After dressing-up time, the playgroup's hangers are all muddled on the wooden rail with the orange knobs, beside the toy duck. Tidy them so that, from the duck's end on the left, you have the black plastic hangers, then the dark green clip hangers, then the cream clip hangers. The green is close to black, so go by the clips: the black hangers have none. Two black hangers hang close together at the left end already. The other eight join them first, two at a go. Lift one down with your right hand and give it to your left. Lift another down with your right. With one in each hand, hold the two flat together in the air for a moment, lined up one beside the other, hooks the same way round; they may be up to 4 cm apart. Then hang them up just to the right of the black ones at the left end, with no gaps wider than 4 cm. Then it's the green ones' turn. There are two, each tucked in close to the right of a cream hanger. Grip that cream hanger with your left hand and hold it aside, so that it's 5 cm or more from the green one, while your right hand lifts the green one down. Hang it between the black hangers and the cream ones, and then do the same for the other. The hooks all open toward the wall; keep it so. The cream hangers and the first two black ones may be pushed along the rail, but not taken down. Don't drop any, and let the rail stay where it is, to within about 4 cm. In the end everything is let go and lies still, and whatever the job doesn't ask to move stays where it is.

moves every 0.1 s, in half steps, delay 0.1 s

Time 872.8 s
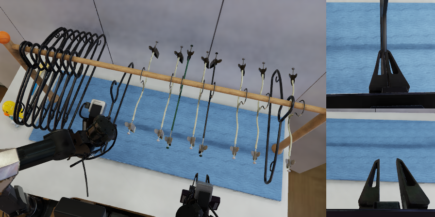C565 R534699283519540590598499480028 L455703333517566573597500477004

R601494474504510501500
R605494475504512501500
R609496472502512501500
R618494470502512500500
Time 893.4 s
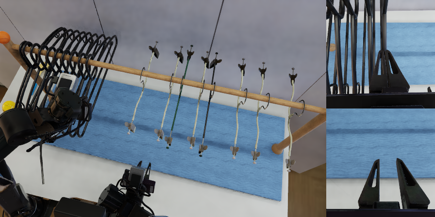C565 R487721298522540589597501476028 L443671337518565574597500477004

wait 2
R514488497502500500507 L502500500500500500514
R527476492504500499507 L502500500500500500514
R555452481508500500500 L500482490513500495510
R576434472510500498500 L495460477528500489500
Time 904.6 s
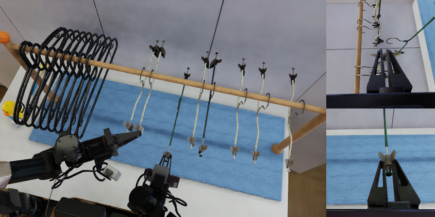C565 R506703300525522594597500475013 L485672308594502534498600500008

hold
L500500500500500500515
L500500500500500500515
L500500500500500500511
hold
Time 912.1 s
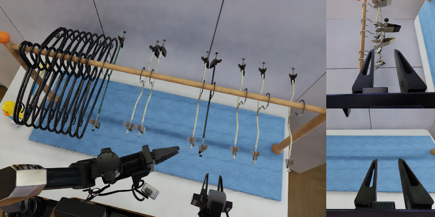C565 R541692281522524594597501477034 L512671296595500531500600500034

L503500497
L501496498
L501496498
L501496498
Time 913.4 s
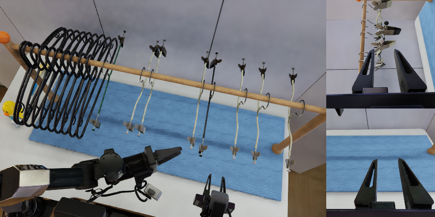C565 R542693281523524594597500476034 L514671295595500531500600500034

L540504505498498500500
L545508510
L539508516
L530508522
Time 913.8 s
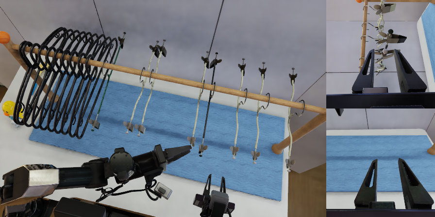C565 R542693281523524594597500476034 L521670296595499532501600500034

L514506517
L505506511
L499504504500500500466
L499500502500500500466
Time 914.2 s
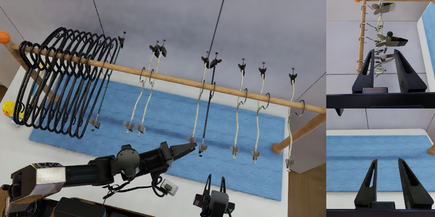C565 R542693281523524594597500476034 L524671298595500532500600500027

L499500502500500500481
L499500502500498500492
L499500504500498500492
L499500502500500500492
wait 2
L487502505
L477502507
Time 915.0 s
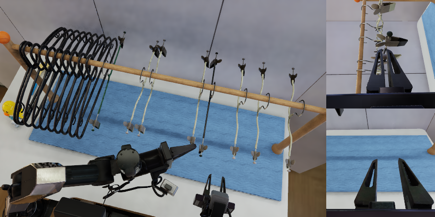C565 R542693281523524594597500476034 L524671298595500531500600500009

R491490504 L460500512500498500492
R481480507502500500500 L448500514500496500492
R458460514508498500500 L442498514
R442448518510496500500 L442496514500496500492
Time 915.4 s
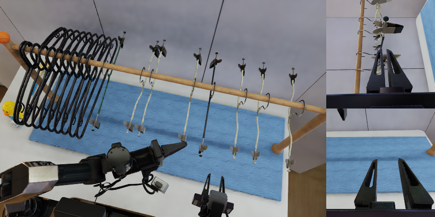C565 R541690281525523594597500474034 L516672301594500533500600500009

R429442523508492498500 L451496511
R431440522508494498500 L463496507
R446452517508496498500 L480494503
R462468511506496499500 L492494500
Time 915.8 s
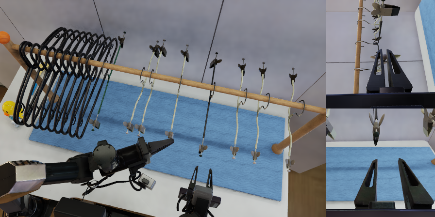C565 R530679285524516596597500476034 L508673303594501535499600500009

R481484505 L497494497
R490492502 L499494496
R497496503 L500494498
R497498503 L500494498
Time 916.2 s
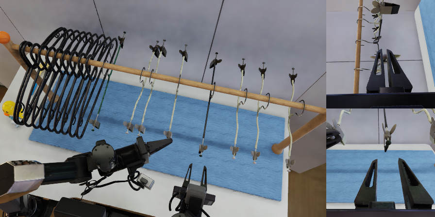C565 R527677286522515596597500477034 L507673303594501535499600500009

R497498503 L500496498
R496498501 L500496498
L500496498
hold
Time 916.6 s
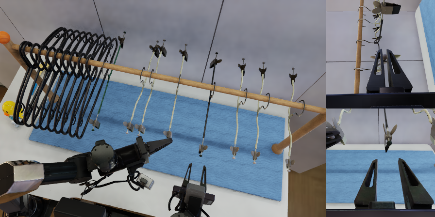C565 R526677286522515596597500477034 L507672303594501535499600500009

hold
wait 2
R505498513
R508498527
R516498543
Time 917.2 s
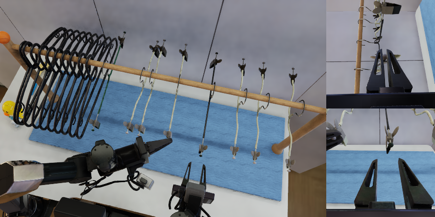C565 R526676288521514597598501478034 L507672303594501535500600500008

R521498555
R522500548
R519500539
R511498520500502502466
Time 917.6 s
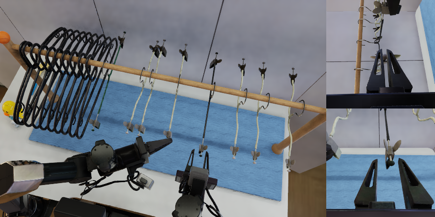C565 R529676297522515596598500478034 L507672303594501535500600500008

R506498509500502502466
R502498501500500500481
R502498501500500500489
R502498500500500502489
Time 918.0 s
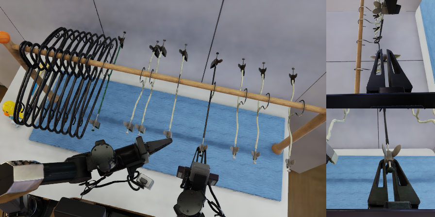C565 R530676298523515596597500477012 L507672303594501535500600500008

R500498500500500502489
hold
hold
R502490500504500499490
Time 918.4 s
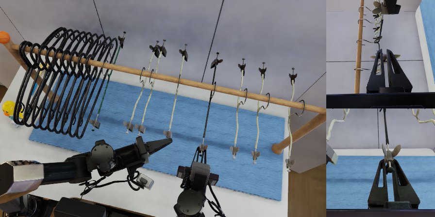C565 R530676298522515596597501477012 L507672303594500535500600500008

R500478498508500498490
R498472492510500498490
R497470486512500499490
R494474473512500499490
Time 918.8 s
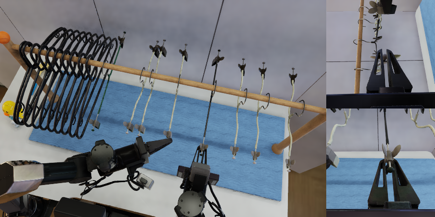C565 R530673298523511597597500477012 L507672303594501535500600500008

R491486461508498498490
R488506460506496499490
R489520462
R493556477
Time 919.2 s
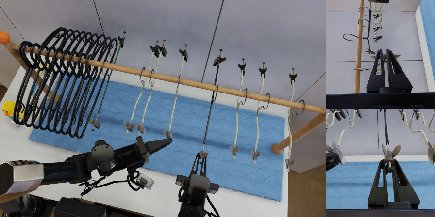C565 R528671291523505597597501477012 L507672303594500535500600500008

R494582491
R501600504493500497490
R503602514489500498490
R505596521488500501490
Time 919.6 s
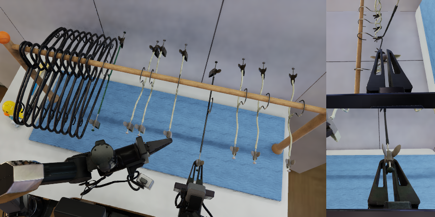C565 R528687291521507597598502478012 L507672303594500535500600500008

R510592524485502499490
R508572519487502499490
R507552513490502500490
R503526505
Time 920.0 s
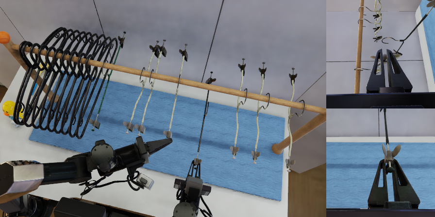C565 R528700294522514597598501478012 L507672303594500535500600500008

R502510501
hold
hold
hold
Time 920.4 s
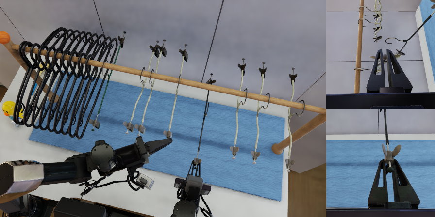C565 R529702295522515596597501478012 L507672303594500535500600500008

L500500500500500500514
L500500500500500500514
L500500500500500500511
hold
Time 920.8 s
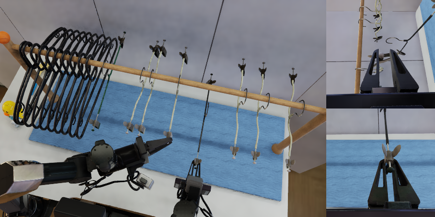C565 R529702295522515596597501478012 L507672303594500535500600500020

hold
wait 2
L488502493
L476502483
L454500480
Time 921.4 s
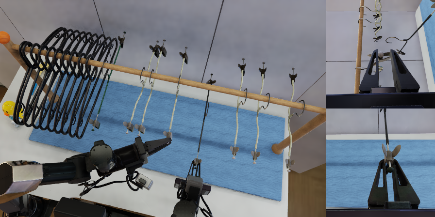C565 R529702295522515596597501478012 L506672302594501535500600500021

L438496482
L415490489
L399486491
R482500504 L382484503500502498500
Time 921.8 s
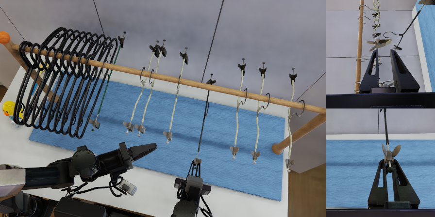C565 R529702295522515596597501478012 L491673299594502534498600499021

R465500510 L373482509
R425500520501500498490 L367484519501502496500
R397498526 L369486518501504498500
R370500531 L366490525500502500500
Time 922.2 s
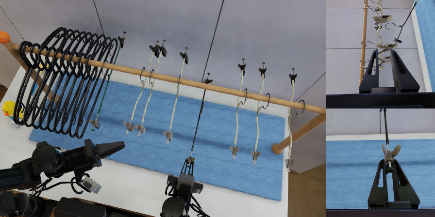C565 R521703297525514596597501475012 L471671300596500529500600499021

R366500532 L368488523501502498500
R365502536503498497490 L374488523501500498500
R367504537505500497490 L382492524502500500500
R367508537 L410494521
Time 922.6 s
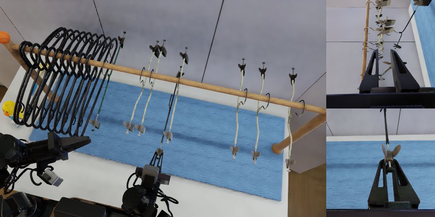C565 R496703304524513596597501475012 L447670303597500523500600499021

R367506535504500499490 L437498519502494500500
R372498532508500498490 L469502509
R377492529508500498490 L490504509
R422462508514500497490 L499504502
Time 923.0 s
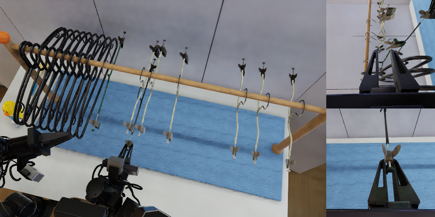C565 R472704311525509596597501475012 L437669306597499524501600500021

R462432488519500495490
R490418482521500501490
R494422483518500500490
R498424490514500499490
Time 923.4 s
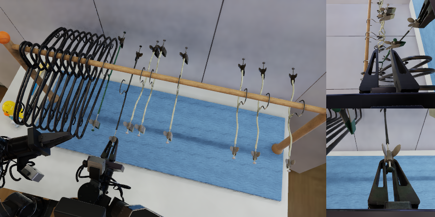C565 R464689310525494597597498475012 L437669306597499525501600500021

R497424497513500501490
R501436512508500500490
R504448524505498505490
R512472532499498502490
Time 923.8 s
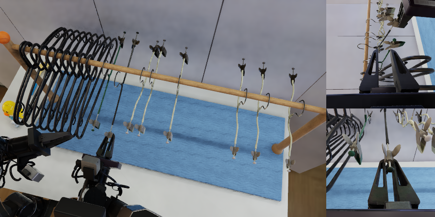C565 R463679311525489596597500475012 L437669306597500525500600500021

R516486535496500501490
R514500523490500500490
R507506513486498503490
R503504503486498501490
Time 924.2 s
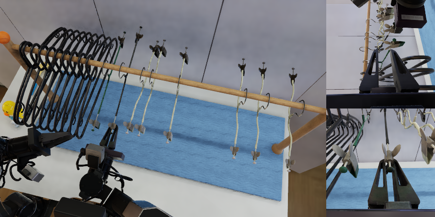C565 R465679317524495597597500476012 L437669306597500525500600500021

R504502501488500503490
R504498499492500502490
R502494500
R502496500
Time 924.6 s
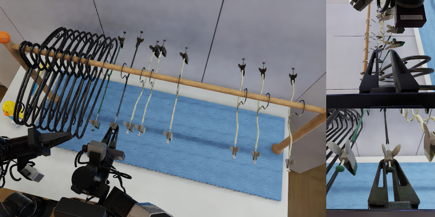C565 R466680317524502597597501476012 L437669306597500525500600500021

R502496500
hold
R502496500
hold
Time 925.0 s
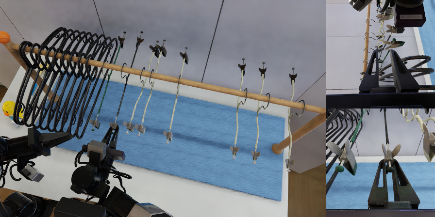C565 R466680317524502597597500476012 L437669306597500525500600500021

hold
hold
R500498500502500500515
R500498500502500500515
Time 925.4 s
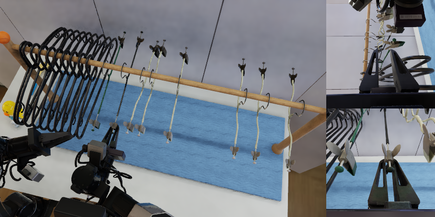C565 R466680317524502597597500476013 L437669306597500525500600500021

R500502500500500500512
R500504500
hold
hold
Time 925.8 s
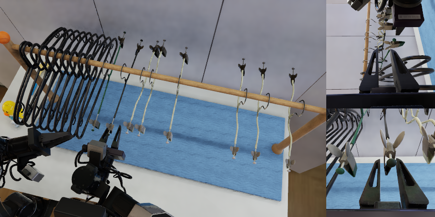C565 R466679317524502597597501476026 L437669306597500525500600500021

hold
R499518496
R498534492
R495556489
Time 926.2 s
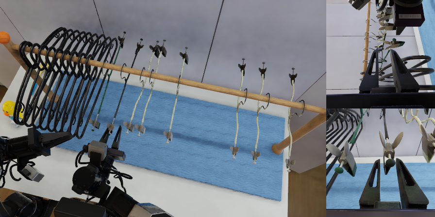C565 R466680317524501597597502476026 L437669306597500525500600500021

R495572487
R522570480
R554556477
R585540458488500501500
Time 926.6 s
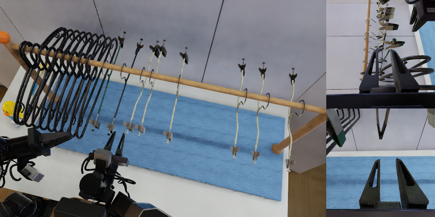C565 R469692314523502597597501477026 L437669306597500525500600500021

R601528441479500505500
R604516426468500503500
R599514421462500505500
R594506420472498503508
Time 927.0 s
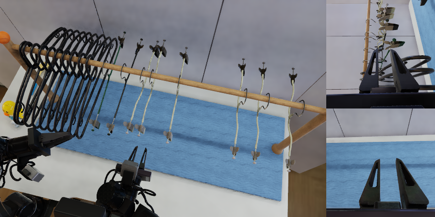C565 R489700301523521595597501476026 L437669306597500525500600500021

R596494420486500501508
R570490440
R543496463
R520500481
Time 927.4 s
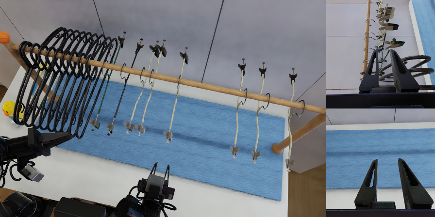C565 R502699291523528593597502476034 L437669306597500525500600500021

R508498492
hold
hold
hold
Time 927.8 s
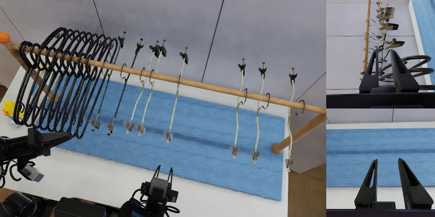C565 R504699289523528593597501476034 L437669306597500525500600500021

hold
hold
hold
hold
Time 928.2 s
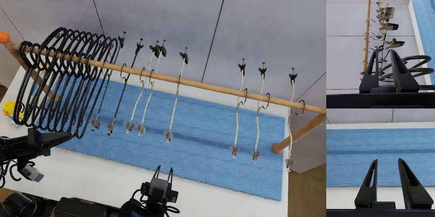C565 R504699289523528593597501476034 L437669306597500525500600500021

hold
hold
hold
hold
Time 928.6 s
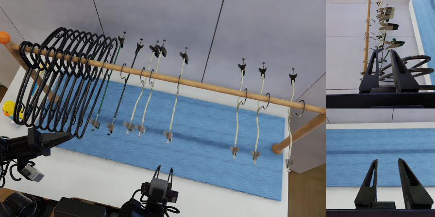C565 R504699289523528593597501476034 L437669306597500525500600500021

hold
hold
hold
hold
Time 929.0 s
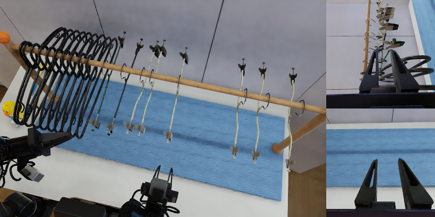C565 R504699289523528593597501476034 L437669306597500525500600500021

done
